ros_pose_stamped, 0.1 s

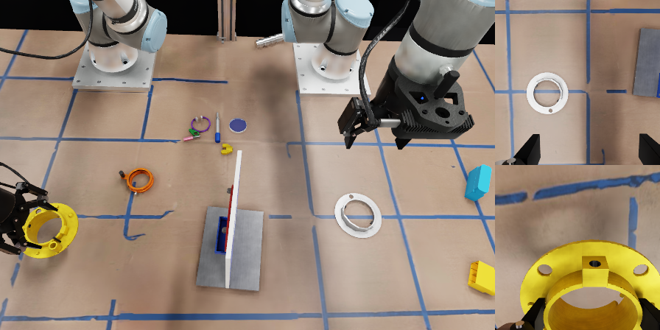R 612 -400 84, 4 35 -94, -99 13 1, 83. L 549 264 354, 7 0 -100, 0 -100 0, 88. Camera 850 11 814, -49 6 -87, 2 100 6
right_pose: {position: {x: 0.6121, y: -0.3998, z: 0.0840}, orientation: {x: -0.649, y: 0.739, z: 0.121, w: 0.133}}
right_gripper: {position: 0.0825}
left_pose: {position: {x: 0.5489, y: 0.2639, z: 0.3541}, orientation: {x: -0.999, y: 0.000, z: -0.034, w: 0.000}}
left_gripper: {position: 0.0876}

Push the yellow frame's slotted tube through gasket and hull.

right_pose: {position: {x: 0.6131, y: -0.3999, z: 0.0990}, orientation: {x: -0.712, y: 0.680, z: 0.108, w: 0.142}}
right_gripper: {position: 0.0418}
